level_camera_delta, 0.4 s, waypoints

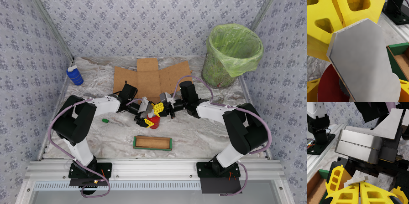R 4 706 360, -96 21 -16, -16 2 99, 0. L -4 767 355, 89 39 -25, -27 -1 -96, 70. Camera 853, -1 87 50, 100 1 0

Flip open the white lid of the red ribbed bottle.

R520509497500512500515 L500500500500500500489
